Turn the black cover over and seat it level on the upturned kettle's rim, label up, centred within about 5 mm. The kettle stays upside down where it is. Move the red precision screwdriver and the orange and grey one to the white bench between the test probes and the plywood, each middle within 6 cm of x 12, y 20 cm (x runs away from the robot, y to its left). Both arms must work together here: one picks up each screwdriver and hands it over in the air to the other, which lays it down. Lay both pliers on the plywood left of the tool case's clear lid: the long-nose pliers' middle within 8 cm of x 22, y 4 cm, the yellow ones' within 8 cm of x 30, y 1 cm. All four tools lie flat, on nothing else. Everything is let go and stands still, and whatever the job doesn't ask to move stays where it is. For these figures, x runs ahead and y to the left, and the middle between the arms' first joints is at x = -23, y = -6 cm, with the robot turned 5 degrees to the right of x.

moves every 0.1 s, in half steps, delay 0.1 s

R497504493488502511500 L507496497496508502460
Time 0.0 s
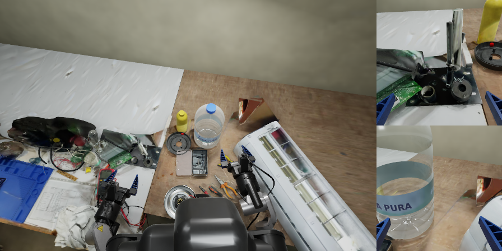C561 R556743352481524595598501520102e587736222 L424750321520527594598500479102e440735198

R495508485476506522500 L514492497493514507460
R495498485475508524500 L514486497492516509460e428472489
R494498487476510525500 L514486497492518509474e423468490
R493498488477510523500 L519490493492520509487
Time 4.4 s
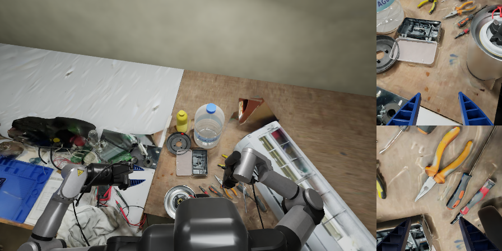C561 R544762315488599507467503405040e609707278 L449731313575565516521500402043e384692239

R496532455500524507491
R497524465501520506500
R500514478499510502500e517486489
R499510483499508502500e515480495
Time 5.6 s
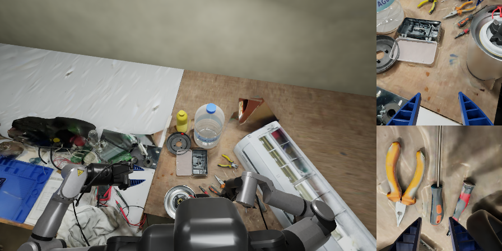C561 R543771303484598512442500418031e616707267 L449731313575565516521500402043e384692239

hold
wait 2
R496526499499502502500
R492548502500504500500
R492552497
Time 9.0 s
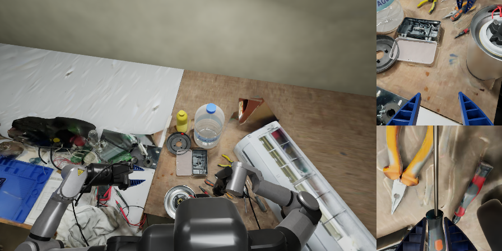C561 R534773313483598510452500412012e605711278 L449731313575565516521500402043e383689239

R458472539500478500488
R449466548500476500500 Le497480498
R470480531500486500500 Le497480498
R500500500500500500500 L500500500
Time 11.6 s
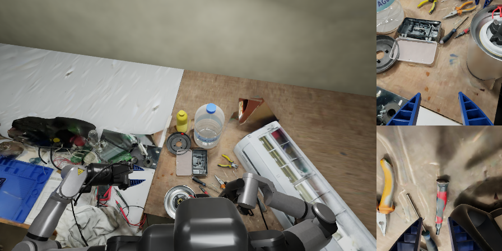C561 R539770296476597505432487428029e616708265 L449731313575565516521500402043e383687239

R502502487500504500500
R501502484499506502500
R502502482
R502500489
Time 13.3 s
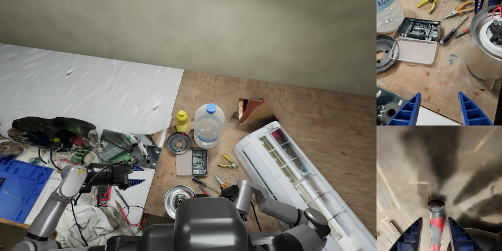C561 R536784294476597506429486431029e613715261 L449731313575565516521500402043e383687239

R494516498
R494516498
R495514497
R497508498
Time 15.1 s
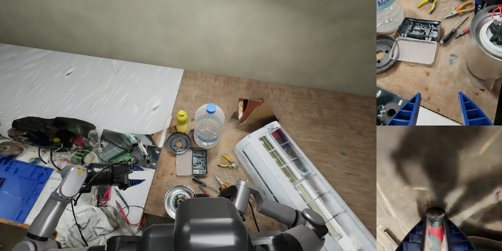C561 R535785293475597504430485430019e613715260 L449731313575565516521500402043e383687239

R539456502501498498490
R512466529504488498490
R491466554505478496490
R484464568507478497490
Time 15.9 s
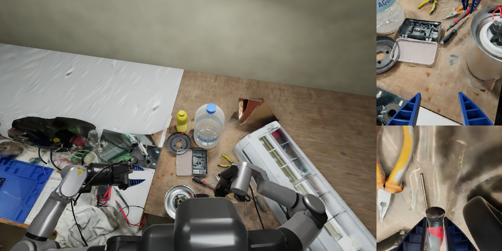C561 R533772310477597501450490414019e608709276 L449731313575565516521500402042e383686239

R470482538504484501490
R459478540504474498490
R455474547506476499490
R448472535506476499490
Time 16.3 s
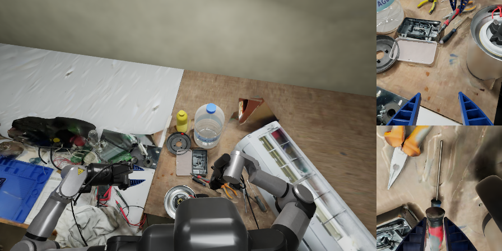C561 R526768318477597501464492407019e600709285 L449731313575565516521500402042e383685239

R442472527504474498490
R439472520503474499490
R439472513504476498490e452470545 L517512507499500504500
R436472506504476498490e448466543 L534524510499500509500
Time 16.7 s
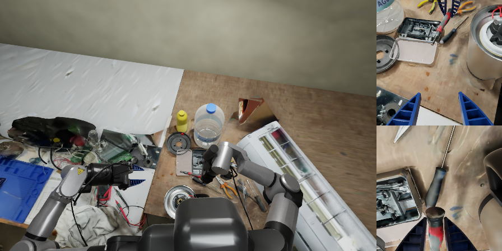C561 R514763321478598498481494402019e589706294 L450732314574565516522500402042e383685240

R433472504506476499490 L541526510500502512500
R457482503503484499490 L526516508499502509500
R457482500503484499490 L526514508498502506500
R445478500503480499490 L531520511500500507500
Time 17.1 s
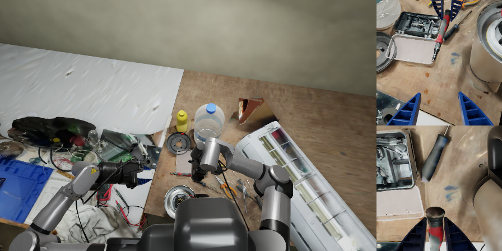C561 R504759322479598498494496400019e580701300 L456737316570570515521500402042e383684245

R432472498504476501490e441462528 L538522511500502507500
R456480502503484499490e462464521 L527514506
R457480503504484498490 L523512505
R445478500503480499490 L524518506501500503500
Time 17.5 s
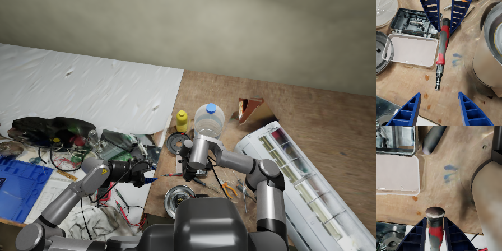C561 R492754322480598497509498400019e569696305 L462741318567573514521500402042e384687250

R439476498503478499490 L526520505
R456480502503484499490 L521514504501502503500
R478490500503492499490e481476507 L521516504
R497498501e499480504 L523518505
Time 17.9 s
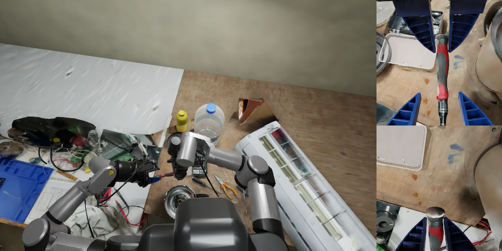C561 R482751321479598495521500402019e560692306 L466745319565574514521500402042e386690253

R506500506 L521518504
R502498504 L514510504
L512508503
L511508505
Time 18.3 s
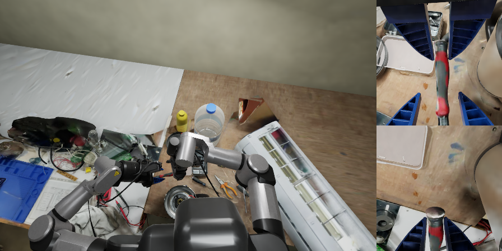C561 R482751321480598496521500402019e560690307 L469748319565574514521500402042e387693255

L511508502
L509508504
Re505486503 L508508503
Re505486503 L508506503
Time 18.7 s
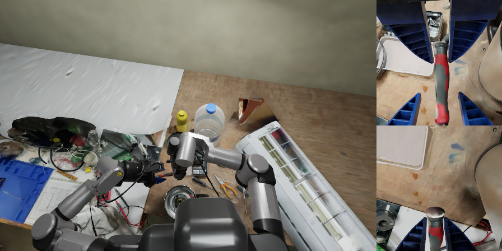C561 R482751321480598496521500402019e560690307 L471750319565574514520500402042e388695256

R503500502 L509506504
L507504504
hold
hold
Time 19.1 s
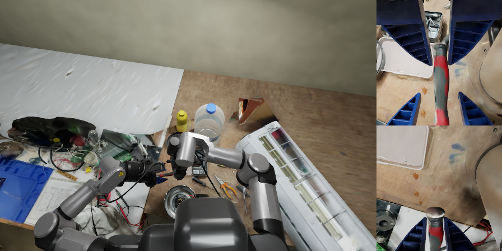C561 R482751321480598496521500402019e561689307 L472751320565574514521500402042e388696257

hold
hold
hold
L500500500500500500460
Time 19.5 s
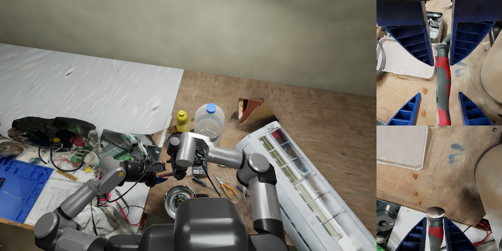C561 R482751321480598496521500402019e561689307 L472751320565574514521500402042e388696257

L500500500500500500460
L500500500500500500473
L499500502500498500483
L499500502500498500483
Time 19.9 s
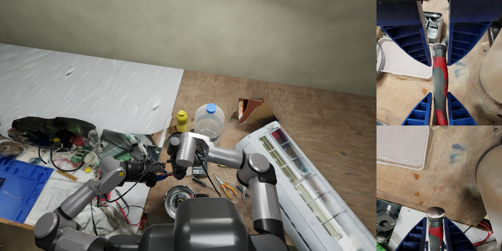C561 R482751322480598497521501402019e561688307 L472751320566574514521500402017e388696257

L499500502502500501484
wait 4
R498500499497500501514
R498500499499500502512
R500500500500500500508
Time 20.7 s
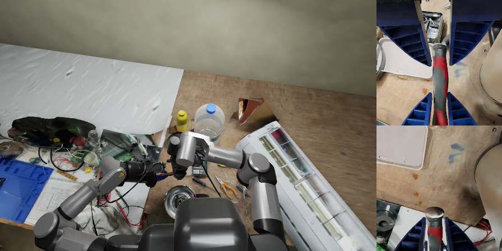C561 R482751321480598495521500402030e561688307 L472751320565575515521501402017e388696257

hold
hold
hold
R524486506500504500500 L472506491
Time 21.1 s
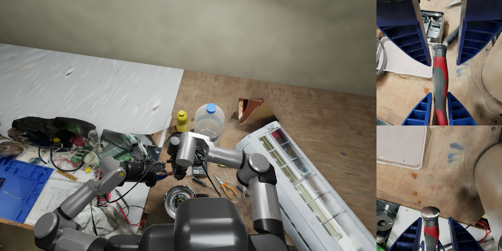C561 R482751321480598495521500402030e561688307 L472751320565575515521501402017e388696256

R547474509498506499500 L445514485498498499490
R558468514499508497500 L429522484
R537480510 L457514489
R531506504498510499500 L459522493499494502490
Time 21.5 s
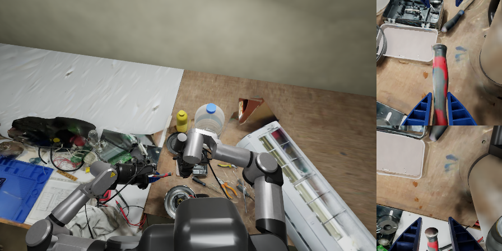C561 R491745323481598495517499402030e568687307 L461754318565575515522500402017e385693249

R535524497495518497500 L449530490500494500490
R542530499495522497500 L436540484497492501490
R527520499497514498500e528498497 L462526489498494499490
R527524499497514498500e527496496 L463528490498494499490
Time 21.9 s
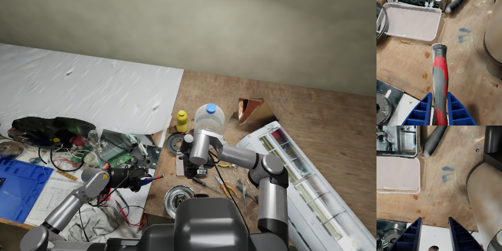C561 R497750322482598494505495400030e573688306 L451760316564575517526500403017e384692244

R533528500496520495500 L452536490500492500490
R542534499494522494500 L442546486497490501490
R527522499497514498500 L466530490498494499490e503518478
R527522499497514498500 L465530491498494499490e504520479
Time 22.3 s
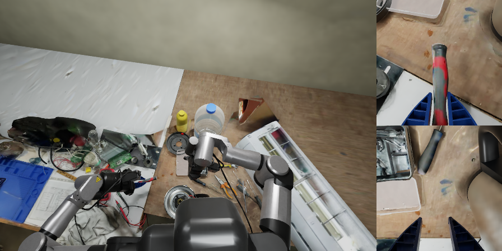C561 R503755321483598493492492401030e578689305 L442767314563575520531500405017e384694239

R533528498495520497500 L453538491500492500490
R541536496496522495500 L445546485498490499490
R525522498498514496500 L469526492498494499490
R528524497495516497500 L480532494498496499490
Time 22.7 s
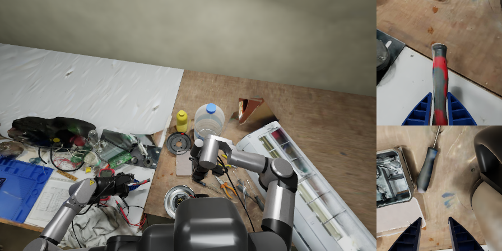C561 R509760321485599493480489403030e583692303 L433774313562575524535500406017e385698236

R535530497495522497500 L480540494501496498490
R538532496496520495500 L479544491
R524520496498512496500 L487528494
R520518499499510497500 L498520496
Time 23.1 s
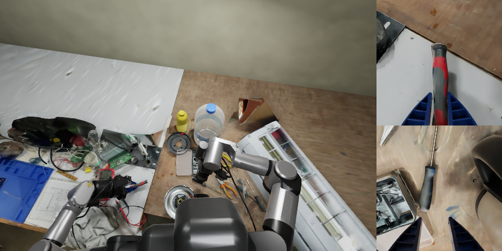C561 R514765320486599491467487406030e587694301 L429781312562574525537500407017e386701235

R520518499498512499500 L501518498
R521518497497510498500 L502520497
R517514499498508496500 L502516497
R514512500499508497500 L502512497
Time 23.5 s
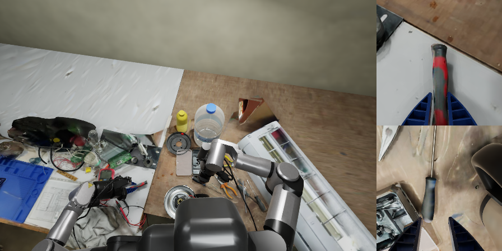C561 R517768319487599491461486409030e589695300 L428784312562574525537500407017e387704235

R514510500499508497500 L501510498
R514510500498506499500 L501510498
R512510500498504499500 L502510497
R512510500498506499500 L502510497
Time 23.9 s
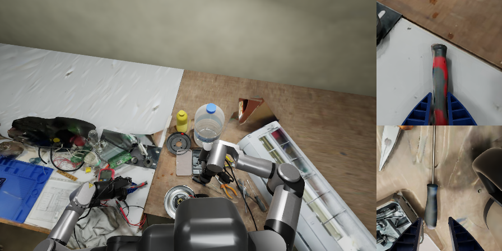C561 R519770319487599490457486411030e590695299 L428786312562574525537500407017e388705235

R511506502 L502508497
R509504501 L502506497
R504502501 L501504498
hold
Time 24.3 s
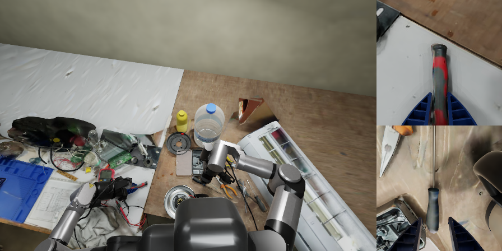C561 R520770319487599490455485412030e591695299 L428787312562574525538500407017e388706236

R503502502
R503502502 L504502498
L502500497
hold
hold
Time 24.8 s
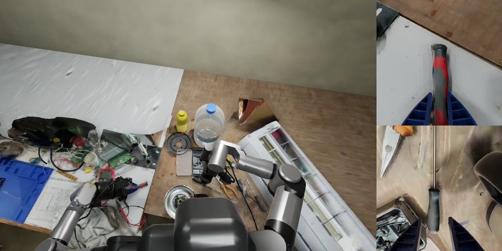C561 R521770319488599490455486412030e591696298 L428787312562574525537500407017e388706236

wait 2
R499530497 L500500500500498500516
R500560493503502499500 L500500500500498500516
R500550486 L500500500500500500511
R497536486 L491472499
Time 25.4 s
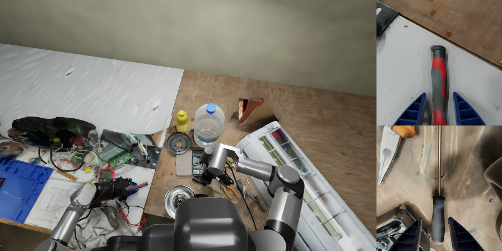C561 R521778318488599492454487412030e591699297 L428787312562574525537500407031e387704235

R494536494 L482442495
R496532492 L483446493
R494526494 L485448490
R493524496 L487444491
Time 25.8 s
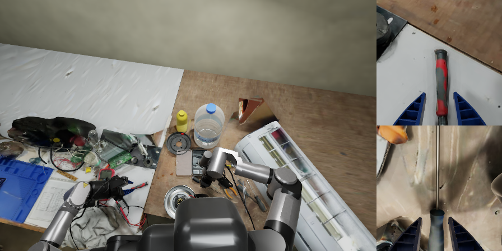C561 R521784318488599492454487412030e590702296 L425775311562574525537500407031e385698233

R496522495 L484450495
R495512497 L492474495
R497504498 L495478497
L496474495
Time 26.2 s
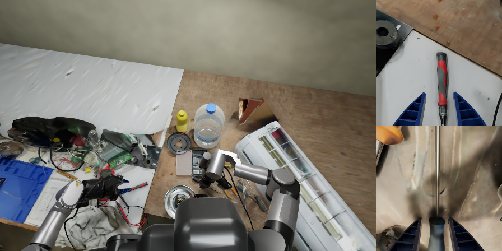C561 R520787317488599492454487412030e589704296 L423768310562574525537500407031e384691231

L493474496
L496480495
L497484498
L497488498
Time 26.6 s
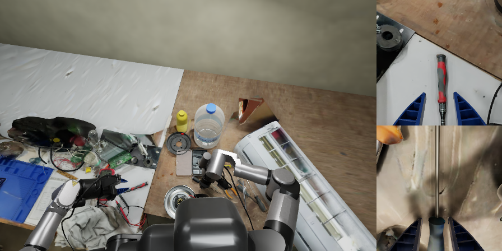C561 R520787317488599492454487412030e589704296 L422763310562574525537501407031e383688231

L497490498
L499490497
L499490497
L499490497
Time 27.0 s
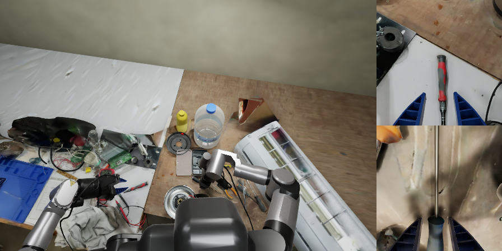C561 R520787317488599492454487412030e589704296 L422761309562574525537501407031e383687230

L498494499
hold
hold
hold
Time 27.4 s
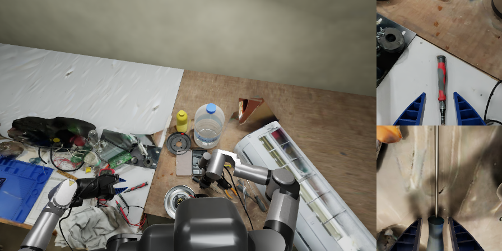C561 R520787317488599492454487412030e589704296 L421760309562574525537501407031e383686230

hold
R500500500500500500470 L500500500500498500510
R500500500500500500470 L500500500500498500510
R500500500500500500482 L501500498500500500506
R500500500500500500483
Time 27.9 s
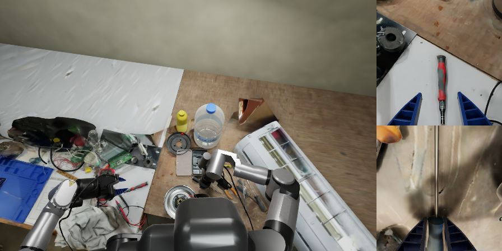C561 R520787317488599492454487412019e589704296 L421760309562574526538500407041e383686230

R500500500500500500483
hold
R498470503
R498442506500496500490
R498438513
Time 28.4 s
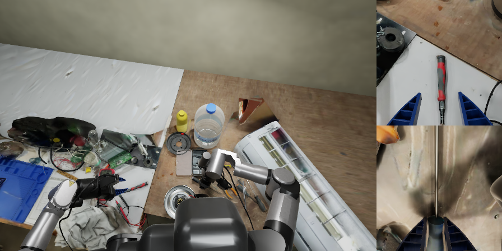C561 R520782317488599490455486412019e589702297 L421760309562574526538500407041e383685230

R494444527503490502490 L523488505500502500500
R488442537505484503490 L546476511499506502500
R485438548507482504490 L554472512499508502500
R489460528505488503490 L532484506
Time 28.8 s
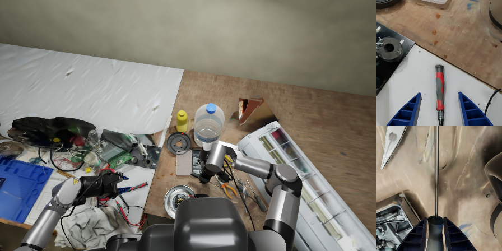C561 R518771323487599491466487407019e588696300 L429756311562575523536500407041e383683232

R483462530505488503490 L534484506502506501500
R475452531505478503490 L548478510500506500500
R469444540507478504490 L554472512500508500500
R455452521506476506490e464490515 L556472513502508501500
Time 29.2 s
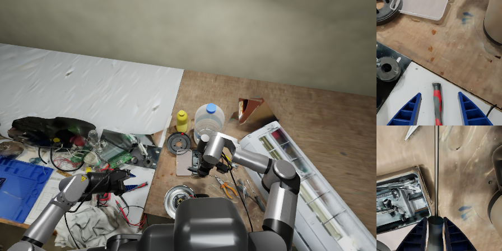C561 R513762329485599493479490403019e583692303 L438751313563575521532499405041e382681236

R443458506507474507490e458494513 L561470513502510501500
R443466499506476506490 L554472512502508501500
R445474493505480503490 L550474511502508501500
R438478481507480504490 L551476510500508500500e503516528
